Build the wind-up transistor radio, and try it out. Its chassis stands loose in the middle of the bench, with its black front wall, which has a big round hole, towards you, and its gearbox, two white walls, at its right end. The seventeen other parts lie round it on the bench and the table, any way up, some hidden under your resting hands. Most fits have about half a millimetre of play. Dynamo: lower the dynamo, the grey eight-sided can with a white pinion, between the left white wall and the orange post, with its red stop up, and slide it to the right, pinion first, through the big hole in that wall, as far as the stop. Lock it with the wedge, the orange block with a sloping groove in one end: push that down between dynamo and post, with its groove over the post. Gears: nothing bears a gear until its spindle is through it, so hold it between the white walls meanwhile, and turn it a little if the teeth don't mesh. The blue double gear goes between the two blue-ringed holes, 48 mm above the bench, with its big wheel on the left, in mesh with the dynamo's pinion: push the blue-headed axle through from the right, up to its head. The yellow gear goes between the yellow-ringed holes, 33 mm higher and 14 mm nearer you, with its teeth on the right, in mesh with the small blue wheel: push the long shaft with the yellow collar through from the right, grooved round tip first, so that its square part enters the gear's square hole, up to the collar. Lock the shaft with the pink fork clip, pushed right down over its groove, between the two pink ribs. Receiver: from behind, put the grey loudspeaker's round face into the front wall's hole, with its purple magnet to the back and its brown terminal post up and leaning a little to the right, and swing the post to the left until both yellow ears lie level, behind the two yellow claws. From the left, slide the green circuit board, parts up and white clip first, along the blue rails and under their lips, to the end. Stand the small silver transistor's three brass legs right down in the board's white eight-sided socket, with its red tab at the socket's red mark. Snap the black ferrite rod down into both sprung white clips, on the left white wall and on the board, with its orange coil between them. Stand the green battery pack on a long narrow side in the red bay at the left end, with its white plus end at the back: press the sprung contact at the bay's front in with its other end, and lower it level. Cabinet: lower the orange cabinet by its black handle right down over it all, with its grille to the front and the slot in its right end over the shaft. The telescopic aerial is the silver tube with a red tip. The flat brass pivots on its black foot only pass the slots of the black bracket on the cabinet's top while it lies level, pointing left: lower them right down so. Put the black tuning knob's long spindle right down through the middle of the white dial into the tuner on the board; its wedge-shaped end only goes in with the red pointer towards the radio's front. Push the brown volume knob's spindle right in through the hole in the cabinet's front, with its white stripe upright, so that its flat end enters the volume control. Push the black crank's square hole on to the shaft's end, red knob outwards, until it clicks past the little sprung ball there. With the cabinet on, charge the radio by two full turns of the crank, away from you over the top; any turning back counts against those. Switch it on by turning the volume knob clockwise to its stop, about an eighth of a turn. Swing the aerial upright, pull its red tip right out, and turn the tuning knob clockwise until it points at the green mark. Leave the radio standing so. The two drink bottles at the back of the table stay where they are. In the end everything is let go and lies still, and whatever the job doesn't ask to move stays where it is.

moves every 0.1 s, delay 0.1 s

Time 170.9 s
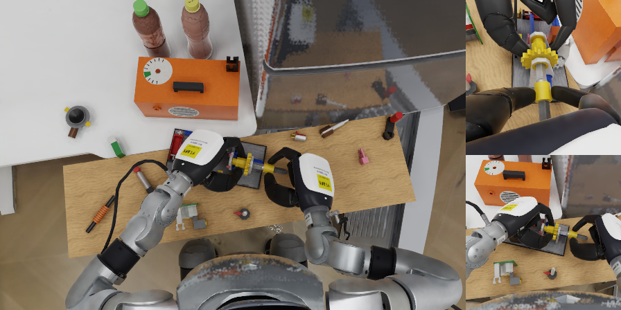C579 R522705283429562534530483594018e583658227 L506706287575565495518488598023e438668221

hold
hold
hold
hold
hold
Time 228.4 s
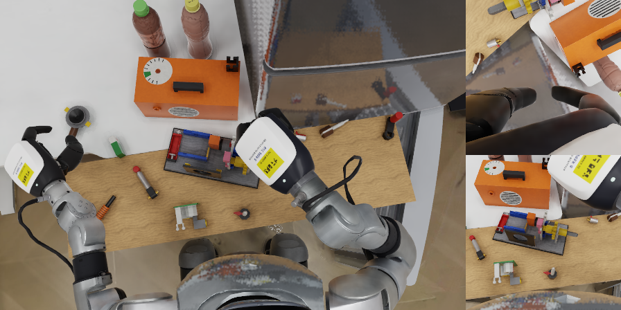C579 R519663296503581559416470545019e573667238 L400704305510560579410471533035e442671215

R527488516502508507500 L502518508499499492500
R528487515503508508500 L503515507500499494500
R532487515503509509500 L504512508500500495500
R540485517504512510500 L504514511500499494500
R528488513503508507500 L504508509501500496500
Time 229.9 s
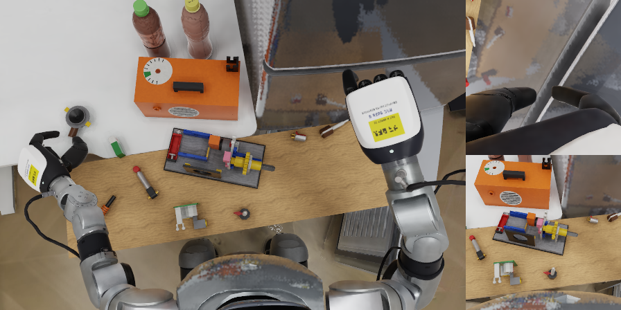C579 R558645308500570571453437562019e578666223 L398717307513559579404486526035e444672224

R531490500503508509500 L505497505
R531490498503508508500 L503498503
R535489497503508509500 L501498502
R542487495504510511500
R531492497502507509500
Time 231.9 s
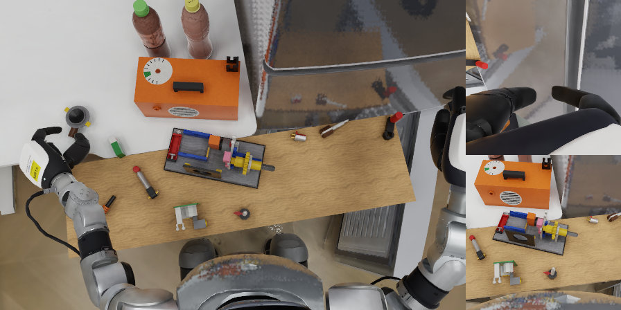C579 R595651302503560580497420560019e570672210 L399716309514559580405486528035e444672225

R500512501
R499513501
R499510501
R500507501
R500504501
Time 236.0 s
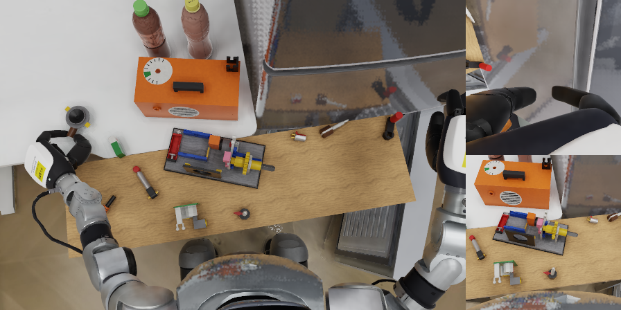C579 R595655302502560580497420560019e570673209 L398722310514558580405485528016e444671232

L500500501500500500490
L500500500500500500490
hold
hold
hold
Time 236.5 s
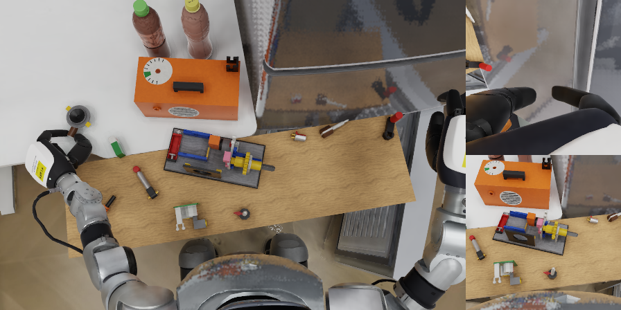C579 R595655302502560580497420560019e570673209 L398722310514558580405485528016e444671232

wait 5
L499499500
L499498500
L499497500
L499496500
L499495500
L499495501
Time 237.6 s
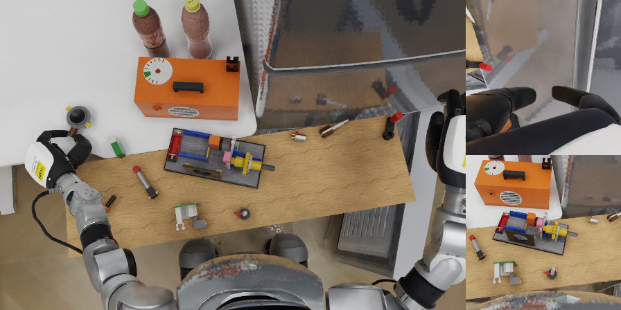C579 R595655302502560580497420560020e570673209 L398722310514559579405485528016e444671231

L499493502
L499492502
L499490501
L498488502
L498483502
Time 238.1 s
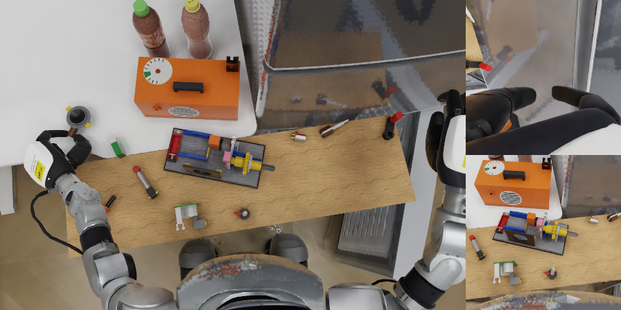C579 R595655302502560580497420560020e570673209 L399721309514560579406485529016e444672228

L498480502
L504475500502504504490
L511472499503508508490
L518472499505513513490
L523474500506516515490
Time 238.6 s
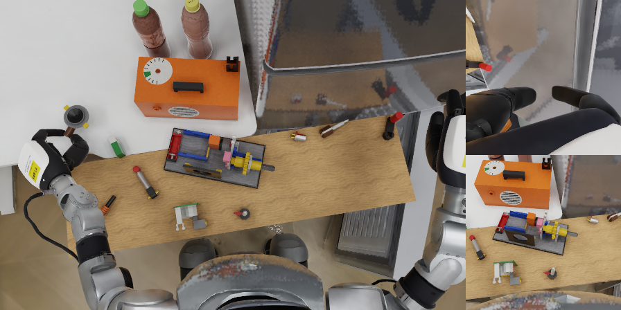C579 R595655302502560580497420560020e570673209 L401713308517561578409479536016e443672221

L524476500507517516490
L524477500507517517490
L524479499507517517490
L523481498507518517490
L523482497507518516490
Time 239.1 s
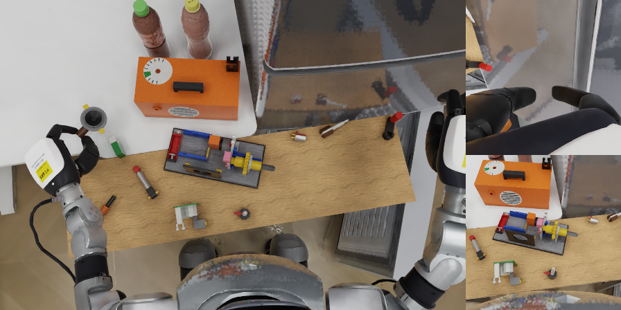C579 R595655302502560580497420560020e570673209 L412707306522562576429457556016e441670213

L523484497506517516490
L521487495506516515490
L520487494506515515490
L520486494506516515490
L519487494506515515490
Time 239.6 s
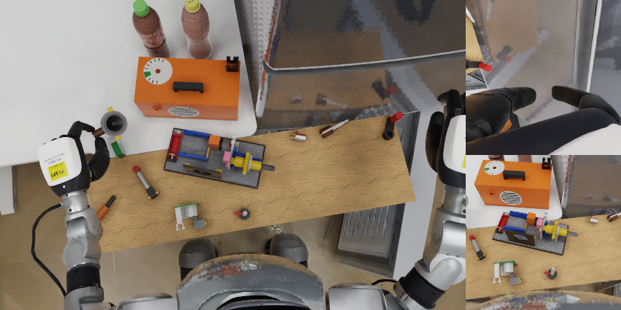C579 R595655302502560580497420560020e570673209 L423703304527564572459440569016e438667209

L519486495506516515490
L518486494506515515490
L517487493506515515490
L517487494506515514490
L518485495506515514490
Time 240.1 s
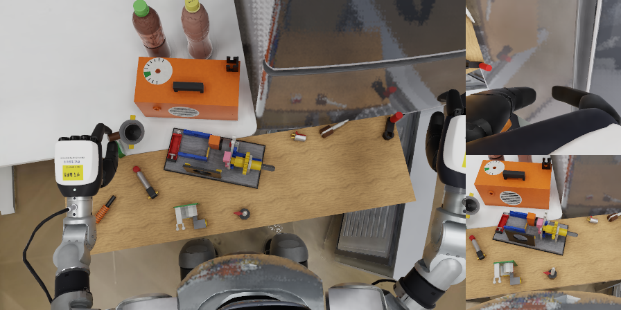C579 R595655302502560580497420560020e570673209 L433700302530567568495431572016e434663208

L518485495506515514490
L518484496507515514490
L517485496507515514490
L517485496506514514490
L517483497507514513490
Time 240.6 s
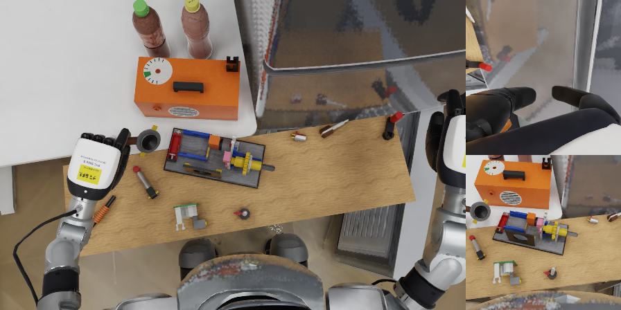C579 R595655302502560580497420560020e570673209 L444697298531572562530431565016e431658209

L517482497507515513490
L516483497507514514490
L517483498507514514490
L518482499507514513490
L517482500507514513490
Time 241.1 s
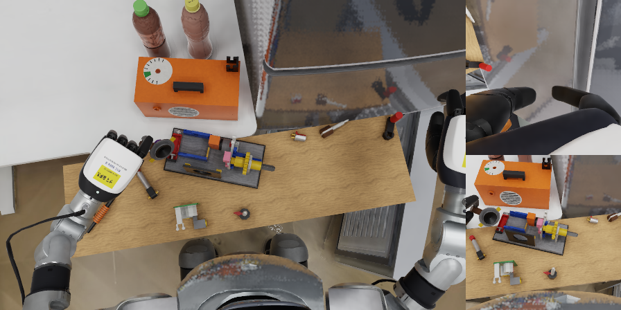C579 R595655302502560580497420560020e570673209 L454693295529576558561438550016e428652211

L517482499507515513490
L517482500507514512490
L514484500506511510490
L511485501505508507490
L505488503504504504490
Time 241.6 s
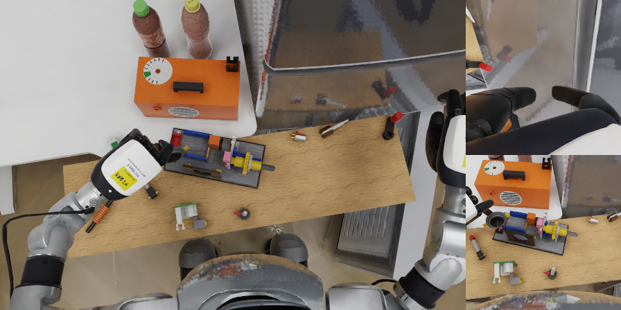C579 R595655302502560580497420560020e570673209 L462690293527579555582451531016e426647213

L503488505504503503490
L502488506504503502490
L503487505503503503490
L504488504503503503490
L505487504504503503490
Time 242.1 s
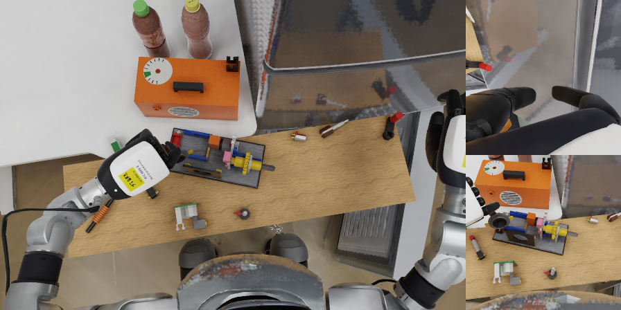C579 R595655302502560580497420560020e570673209 L465689292525580554588457523016e426645215

L503487506504503502490
L500489507503501500490
L498490507502499499490
L496491506502497497490
L496490507503497497490
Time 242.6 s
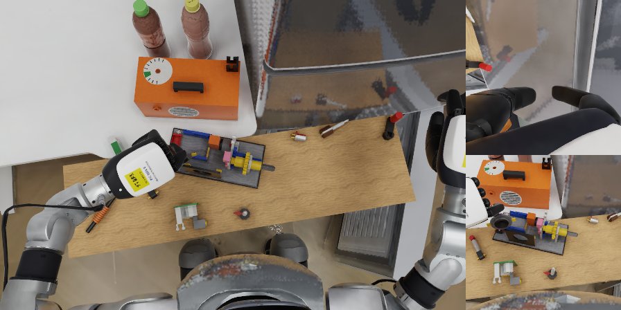C579 R595655302502560580497420560020e570673209 L467688292524581553590461518016e425644216

L496489508503497497490
L496488509503497497490
L497490507502497497490
L498493505502498497490
L499497503
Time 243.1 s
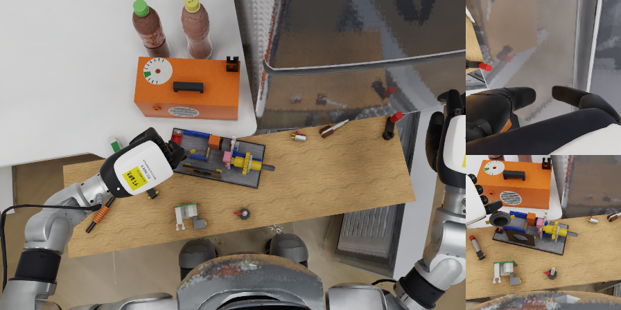C579 R595655302502560580497420560020e570673209 L466686293525579556589459519016e425644215

L499499501
L499500501
hold
hold
hold
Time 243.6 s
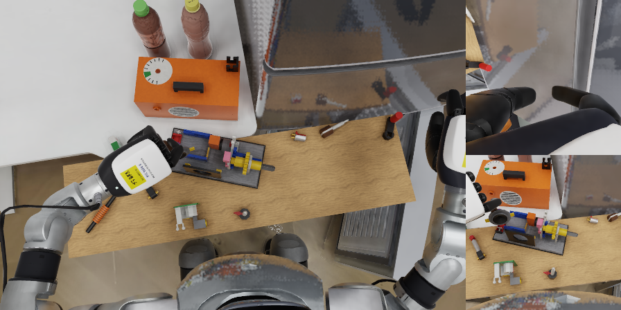C579 R595655302502560580497420560020e570673209 L466685294525579557589458519016e425644216

hold
L505491498500505503490
L509482497501509505490
L516485495501514508490
L522492494502517508490
L522502492502519512490
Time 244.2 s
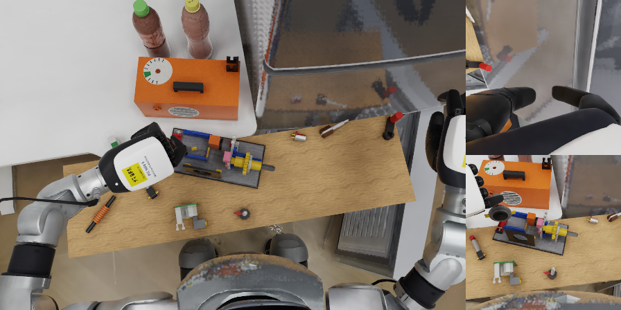C579 R595655302502560580497420560020e570673209 L470678294528578556593464504016e425641219

L520511488501518515490
L520512488502517517490
L520511489503516517490
L512510492501510512490
L509510493501507511490
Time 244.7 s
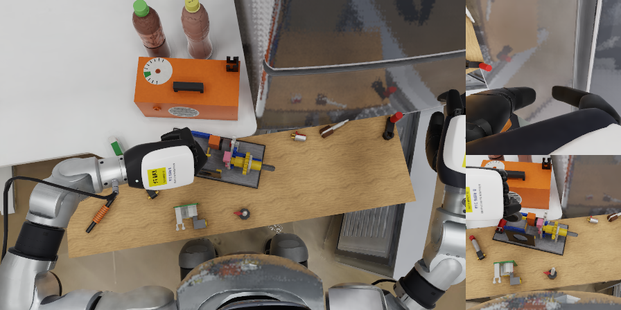C579 R595655302502560580497420560020e570673209 L480680291525580554597484479016e425640226

L509508495502506511490
L512505496504507512490
L507506496502505509490
L504508497501503507490
L503509498501502507490e501495504
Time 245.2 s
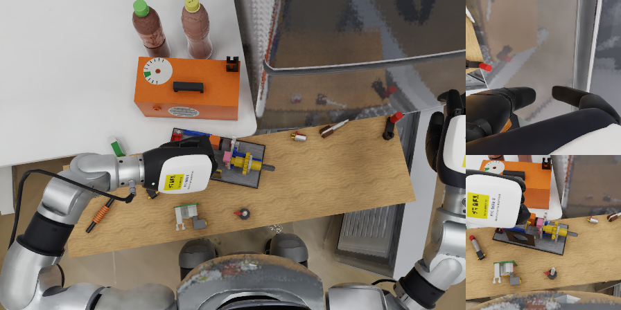C579 R595655302502560580497420560020e570673209 L484681290520581555596497471016e426640230

L504509499502503507490e501494505
L504510498502503507490
L506509498502502505490
L503507500502501504490
L500505501501500503490
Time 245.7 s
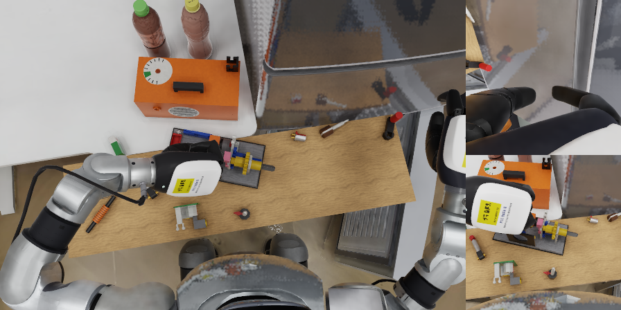C579 R595655302502560580497420560020e570673209 L486684289516581557594505467016e426639232

L498503502
L498502501
L498502501
L498502501
L498502501
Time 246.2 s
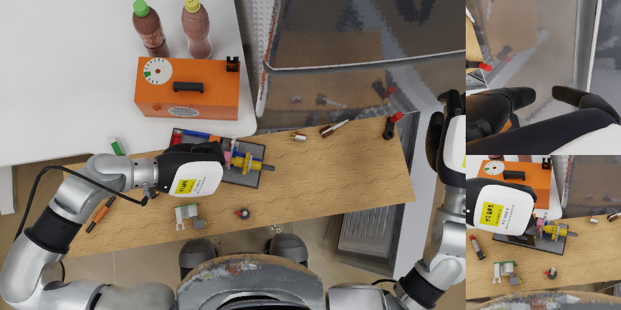C579 R595655302502560580497420560020e570673209 L486684289515581557594506467016e427639232

L499501501
hold
hold
Le499485500
Le500470501
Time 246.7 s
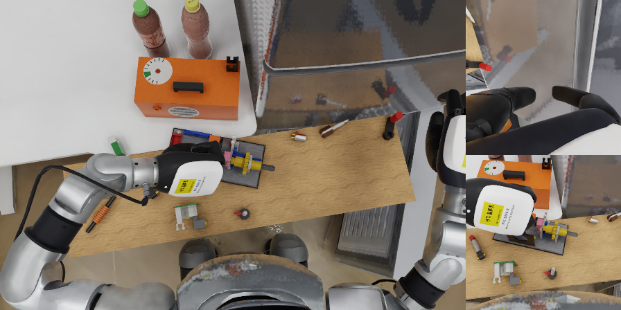C579 R595655302502560580497420560020e570673209 L485684290513581558594508467016e427637232

L501502498e501464502
L502506495497499497490
L498507495497498498490
L495500501
L497491507503498499490
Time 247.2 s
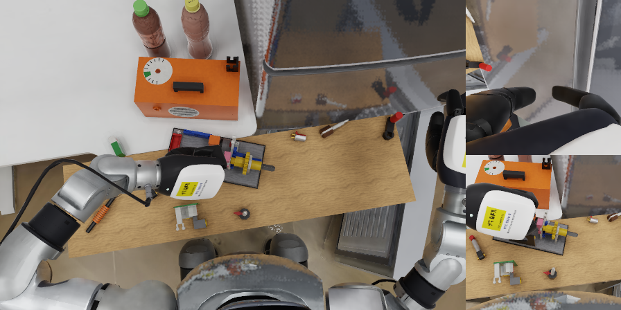C579 R595655302502560580497420560020e570673209 L486686288515582555594506466016e427630233

L498493506
L498496504
L499498502
L499498501
hold
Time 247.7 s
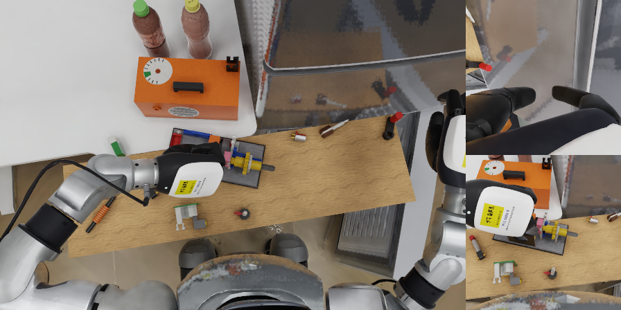C579 R595655302502560580497420560020e570673209 L486685289515581557594506467016e427629233

hold
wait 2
L501503500499501501490
L501507500
L500515500
L498521500
